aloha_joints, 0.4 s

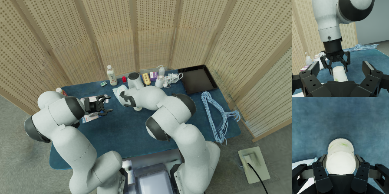R joints 53 29 -23 -114 16 140 56, 519 58 84, 0 -2 -100, -99 -17 0, 56. L joints 32 25 -1 -130 -70 82 122, 456 237 202, 17 -99 0, -97 -16 -18, 85. Camera -112 17 1185, 52 -2 -85, -6 -100 -1
[0.564, 0.430, -0.019, -2.278, -1.220, 1.428, 2.134, 1.00, 0.932, 0.512, -0.403, -1.997, 0.283, 2.444, 0.973, 0.66]

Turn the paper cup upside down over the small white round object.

[0.564, 0.430, -0.019, -2.278, -1.220, 1.428, 2.134, 1.00, 0.919, 0.539, -0.388, -1.993, 0.298, 2.469, 0.963, 0.66]
